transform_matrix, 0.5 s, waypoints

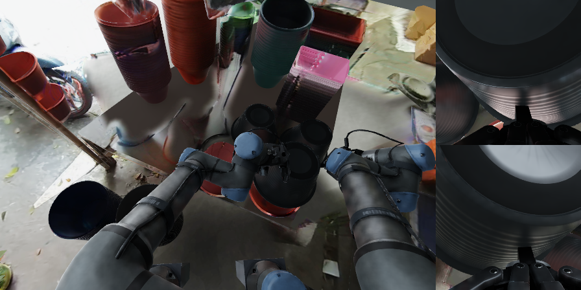R 407 -458 335, 28 39 -88, 96 -11 26, 0. L 432 -236 332, 19 -43 -88, -96 10 -26, 0. Camera 126 -4 1070, 47 -4 -88, -4 -100 2
right matrix: -0.007 0.960 0.280 0.407 0.914 -0.107 0.390 -0.458 0.405 0.259 -0.877 0.335; gripper: 0.000
left matrix: -0.198 -0.962 0.191 0.432 -0.898 0.100 -0.429 -0.236 0.394 -0.256 -0.883 0.332; gripper: 0.000

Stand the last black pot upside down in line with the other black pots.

right matrix: -0.017 0.961 0.275 0.452 0.912 -0.098 0.399 -0.425 0.410 0.257 -0.875 0.404
left matrix: -0.198 -0.960 0.196 0.471 -0.894 0.095 -0.438 -0.208 0.402 -0.262 -0.877 0.403
